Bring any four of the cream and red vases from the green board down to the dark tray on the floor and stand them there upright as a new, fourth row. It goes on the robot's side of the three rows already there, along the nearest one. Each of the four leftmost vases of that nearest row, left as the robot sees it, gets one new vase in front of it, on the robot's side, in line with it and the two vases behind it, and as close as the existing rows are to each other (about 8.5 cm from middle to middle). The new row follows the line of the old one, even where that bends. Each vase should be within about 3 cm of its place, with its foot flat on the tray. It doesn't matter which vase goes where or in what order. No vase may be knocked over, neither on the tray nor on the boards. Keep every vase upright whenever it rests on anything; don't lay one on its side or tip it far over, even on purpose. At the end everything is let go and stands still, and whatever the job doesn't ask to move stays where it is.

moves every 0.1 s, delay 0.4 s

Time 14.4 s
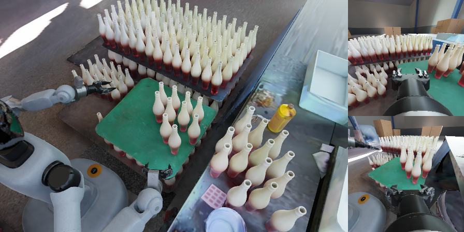C554 R484770370502560580600501497102e419730245 L410762499568542560567500426063e271753446

L554479463500510500500e546479514
L554481467500509500500e545472513
L554481473501509500500
L548490481500508500500
L542494490500506500500
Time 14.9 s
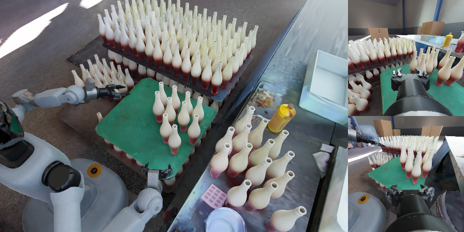C554 R484770370502560580600501497102e419730245 L438751477578542546551500414063e293748454

L529500500500504501500e519476504
L520502505e509472505
L508501508
L503502502
hold
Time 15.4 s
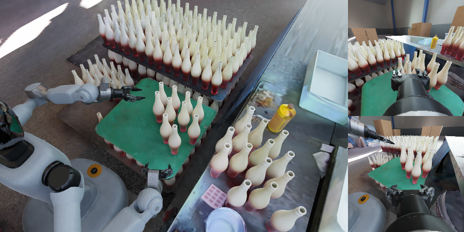C554 R484770370502560580600501497102e419730245 L462745465584541534538499408063e313739458

hold
L502499499
L502499499
hold
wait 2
L505503501
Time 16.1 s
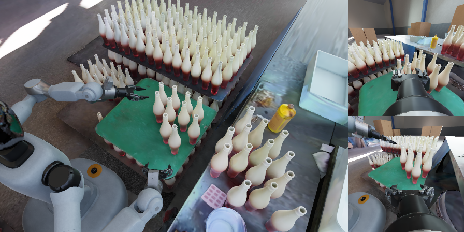C554 R484770370502560580600501497102e419730245 L466745467584542534538500407063e315733459

L511505503
L522511508e515486500
L532516513e523483498
L528516515
L523515514
L515509510500500500485
L510507507500500500485e507488499
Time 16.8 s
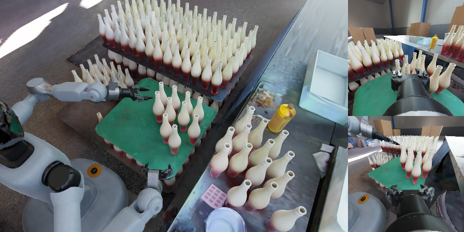C554 R484770370502560580600501497102e419730245 L473748468585541533537499407063e319731458

L504505505500499500460e503488500
L501501502501500501460
L500500501500500500461
L499500501500500500473
L499500501500500500473
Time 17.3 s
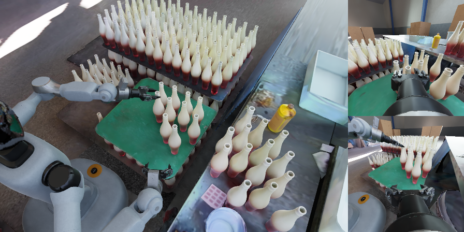C554 R484770370502560580600501497102e419730245 L482753473585541533537499407045e327727457

L499500501500500500473
L499496501
L500491501
L497483501
L495476502
L496480502e496484502
L499489500e498488501
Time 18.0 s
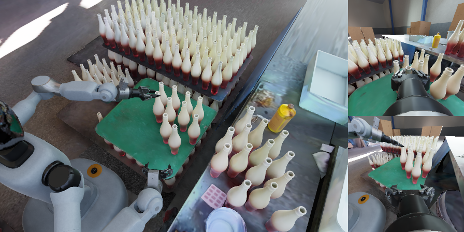C554 R484770370502560580600501497102e419730245 L482753473585542533537500407027e327725457

L500495499
L501495499
L501494500
L501494500
L501496500
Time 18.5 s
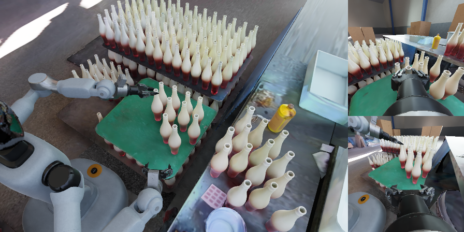C554 R484770370502560580600501497102e419730245 L480748473584542533537500407027e326721458

L501497500
L500498500
hold
hold
hold
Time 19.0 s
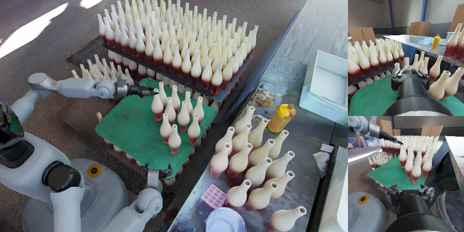C554 R484770370502560580600501497102e419730245 L481747473584542533537500407027e326721458

hold
L492499501500499500490
L485498501500498500490
L469497505500495500490
L457497508500494500490
L445499517500493500490
L439500524500492500490
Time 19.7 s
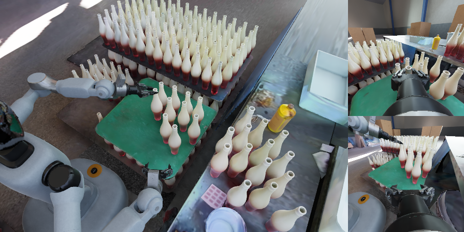C554 R484770370502560580600501497102e419730245 L479747473584542534538500407027e323721458

L438501531499491501490
L440501532499491500490
L440500533500491500490
L439502534500491501490
L439502534500491501490
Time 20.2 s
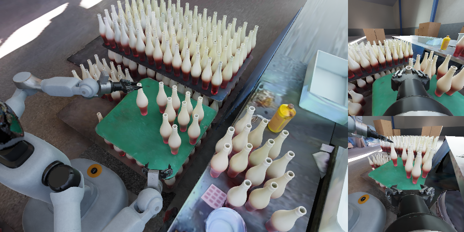C554 R484770370502560580600501497102e419730245 L453745484579541546550500414027e303721460

L439502534500491500490
L439502534499491500490
L440502534499491500490
L440505535500491501490
L439509535500491501490e464509480
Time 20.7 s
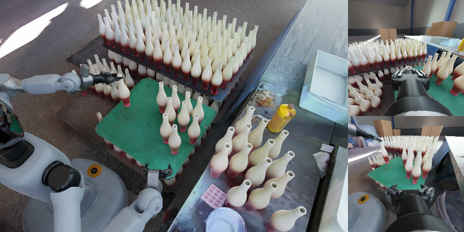C554 R484770370502560580600501497102e419730245 L421744503570541559564500423027e278721456

L440517535499490500490e467511479
L441523534499490500490
L443530533499491501490
L443536534499490501490
L446543532498490501490
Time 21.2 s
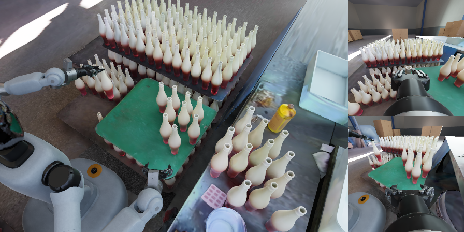C554 R484770370502560580600501497102e419730245 L389745522559541570576500435027e257723446

L448548530498490501490
L449551529499490501490e489515488
L449553529499490501490e492516490
L450553528498490500490
L449552528498490501490
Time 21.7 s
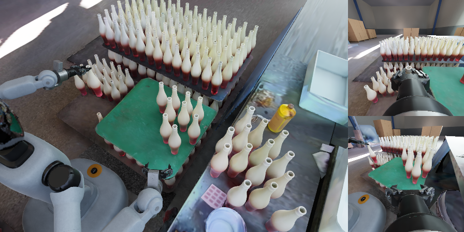C554 R484770370502560580600501497102e419730245 L361759539547540579586500449027e245726437

L447553528499489501490
L447554528499489501490
L452555529498490501490
L454554532499491501490e512524505
L460553538499490501490e521531510
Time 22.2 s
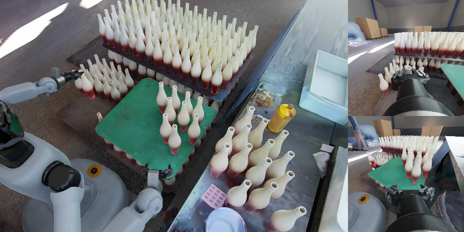C554 R484770370502560580600501497102e419730245 L336782553532540586594499465027e242732433

L464553543499489501490
L477543541499492500490
L483536537499494501490
L487528526500496501490
L491523516
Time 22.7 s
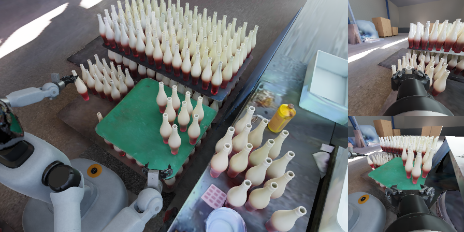C554 R484770370502560580600501497102e419730245 L314807571517541590598500481027e248741436

L494519507
L495518501
L498514499
L499512499
L499508499499500500519
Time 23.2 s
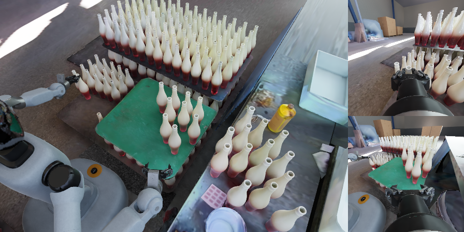C554 R484770370502560580600501497102e419730245 L309821585511541591599500488027e262751443

L499505498499500500519
L498504498499500500517
L498506497499500501505
L499506497
L499507497
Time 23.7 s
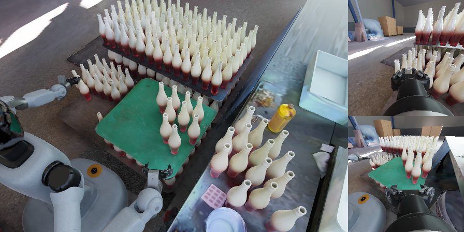C554 R484770370502560580600501497102e419730245 L309825585511541591599499488034e265753443

L500506497
L500505498
L500504498
L500502499
hold
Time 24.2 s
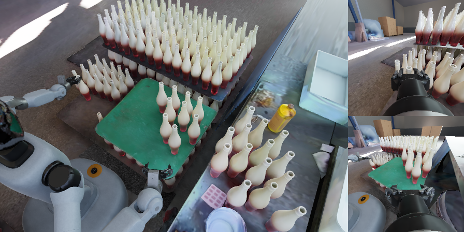C554 R484770370502560580600501497102e419730245 L309825585511541591599500488045e264753443

hold
hold
L500494496500501500518
L499488493500502500518
L501473485500505500512
L505461477500507500500
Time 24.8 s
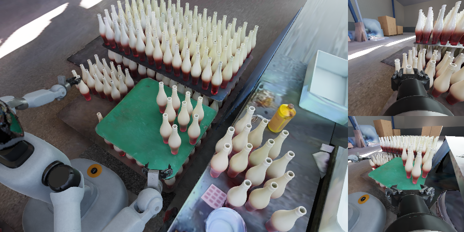C554 R484770370502560580600501497102e419730245 L309826585511541590599500488045e263752443

L522454470501508499500
L539454463501510499500
L557461461501512499500
L559466464501511499500e491498492
L562470464500511499500e496503495
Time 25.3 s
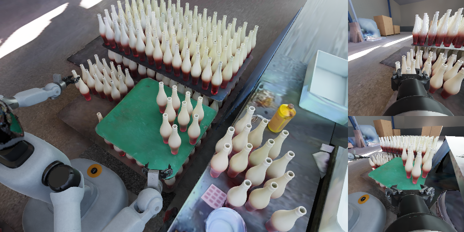C554 R484770370502560580600501497102e419730245 L309815577516542589598501482062e254746439

L559471464500510499500
L557470465501510499500
L558469465501511499500
L559469465501511499500
L560469464501511499500e510509506
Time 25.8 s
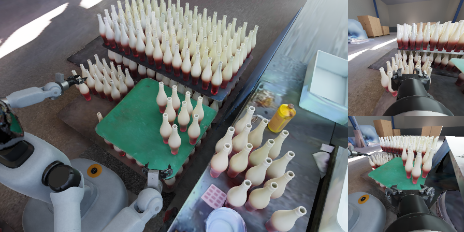C554 R484770370502560580600501497102e419730245 L335799559532543585593500464062e247742435

L560469464501511499500e514513507
L559470464501510499500
L558471464501510499500
L559469464501511499500
L557468465501510499500
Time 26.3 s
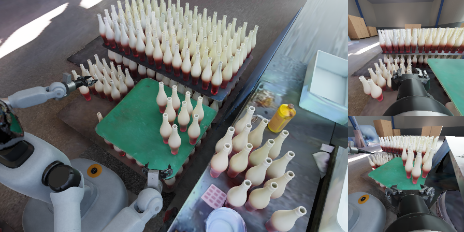C554 R484770370502560580600501497102e419730245 L364786541547542577585500448062e250742437

L557468465501510499500
L558469465500510499500e532506516
L557469466500510499500e535503516
L557468465501510498500
L555469467501510499500
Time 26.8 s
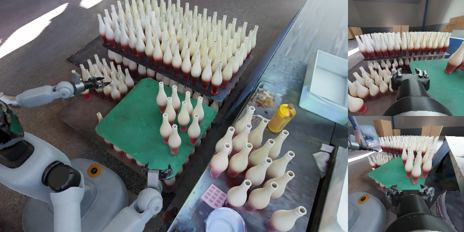C554 R484770370502560580600501497102e419730245 L394773522560542568575500434062e262746444

L556473467501510500500
L556472470501509499500e542482516
L557473470500509499500e543477515
L557473473501509500500
L558476475501509500500
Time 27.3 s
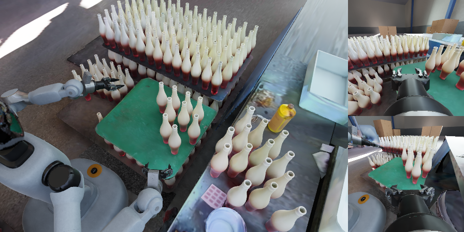C554 R484770370502560580600501497102e419730245 L423760503572542555561500421062e281746452

L557479478501509500500
L549485488501507500500e538473504
L542490496500506500500e532471502
L529496506501503500500
L520499510501502500500
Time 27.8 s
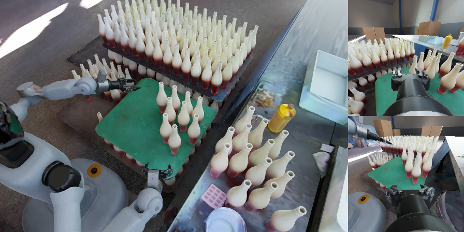C554 R484770370502560580600501497102e419730245 L454748487581542542546500411062e303738458

L509501507e505486501
L502498505e500487501
L499497503
L499499503
L499498502
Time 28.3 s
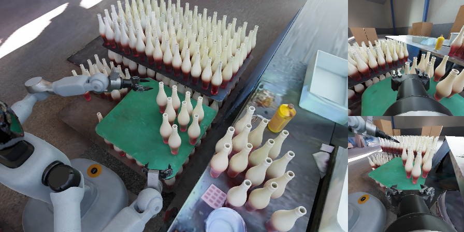C554 R484770370502560580600501497102e419730245 L471746485584542535538499408062e317730459

hold
hold
hold
hold
hold
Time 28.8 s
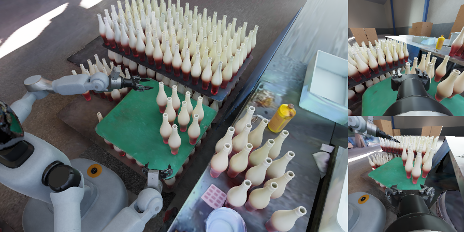C554 R484770370502560580600501497102e419730245 L471745485584542535538500408062e317727459

L506503502
L511506504
L523512509
L532517513e530488494
L530518514e529487494
L522514515
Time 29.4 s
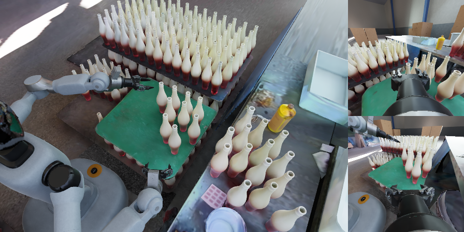C554 R484770370502560580600501497102e419730245 L472745486584541535538500408062e319727459

L515509511500499500485
L511506506500499500485
L505505504500499501460e506495498
L502504500500500501460e502495499
L500500501501500500461
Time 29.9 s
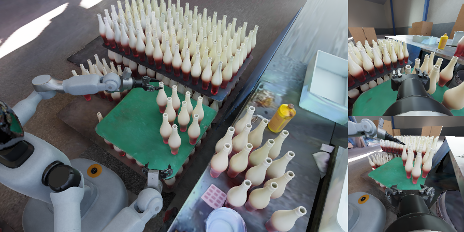C554 R484770370502560580600501497102e419730245 L485752491584541534538500407060e330724456

L501499500500500500474
L501499500500500500473
L501499500500500500473
L501495500
L500490500
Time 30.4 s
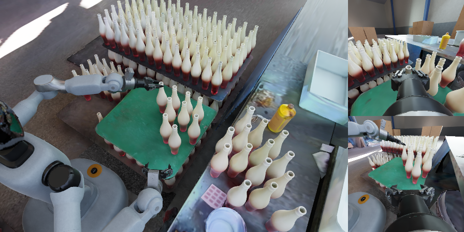C554 R484770370502560580600501497102e419730245 L487753492584542535539500408027e333723456

L498483501
L496476502
L496481502e495486502
L499489501e497490501
L500496500
L501496500
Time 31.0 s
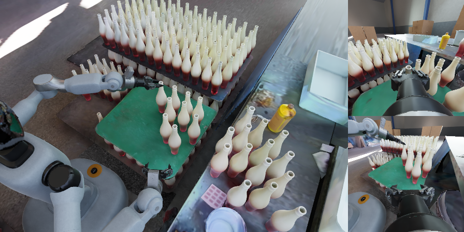C554 R484770370502560580600501497102e419730245 L486751492583543535538500408027e333721456

L501496500
L501496500
L501496500
L500497500
L500498500
hold
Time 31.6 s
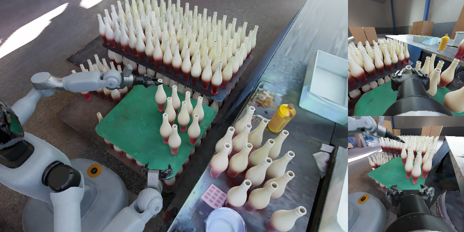C554 R484770370502560580600501497102e419730245 L486748493584542535539500408027e331718456

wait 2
L493499503
L486498505500498500490
L471497511500496500490
L461497512500495500490
L449498521500493500490
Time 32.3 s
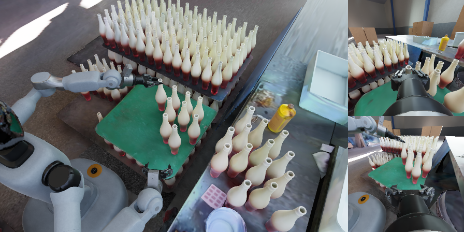C554 R484770370502560580600501497102e419730245 L485747492584542535539500408027e330718456

L443500524499493500490
L440501527499492500490
L440501529500492500490
L441501528500492500490
L440502529499492500490
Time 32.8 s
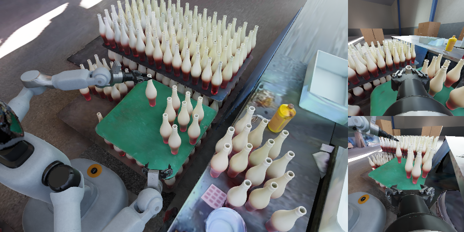C554 R484770370502560580600501497102e419730245 L466745502580541544548500412027e315719459

L440501529499492500490
L440501530499492501490
L441503529500492501490
L440502530500492500490
L440508529500492500490
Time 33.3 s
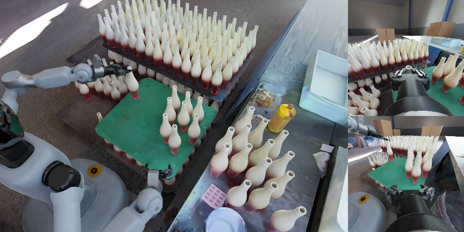C554 R484770370502560580600501497102e419730245 L434744519572541556561500421027e290719459

L439514528499491500490
L441524524499491500490
L442530522499492500490
L445540518499492501490
L446545516499492501490e475519483
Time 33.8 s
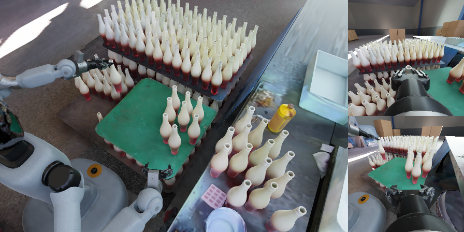C554 R484770370502560580600501497102e419730245 L402745535562541567573500432027e269720453

L451553511498492501490e479521484
L453555510498491500490
L455556508499492501490
L453558508499492501490
L452560508498491501490
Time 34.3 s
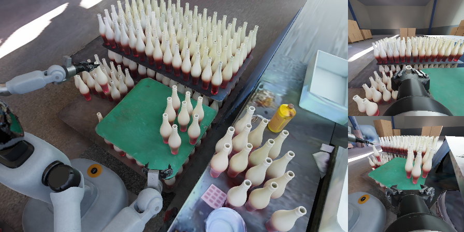C554 R484770370502560580600501497102e419730245 L372760547551541576583500444027e255726444

L452560508498491501490e492519489
L454560512499491501490e497522492
L455559517499491501490
L464557526499491501490
L471556533499491501490
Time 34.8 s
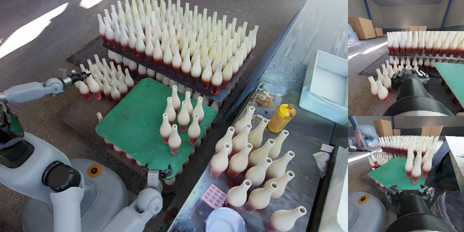C554 R484770370502560580600501497102e419730245 L349786552539540583591499458027e248732438

L481547534499494501490
L486538532499496501490e525525509
L490527523499497500490e519521505
L493524513
L496519505
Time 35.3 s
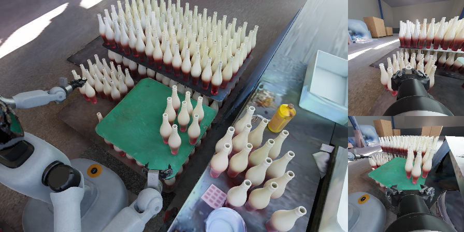C554 R484770370502560580600501497102e419730245 L331812565526541588596500472027e253743439

L498516501
L499512500
L499511499
L500508498500500501519
L501506498500500501519
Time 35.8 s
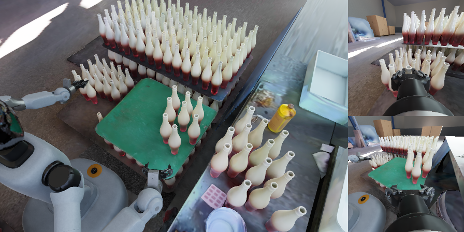C554 R484770370502560580600501497102e419730245 L328823573523541588597499475027e261750442

L501506497499501501516
L500507497498501501505
L499507497
L498507497
L498506497
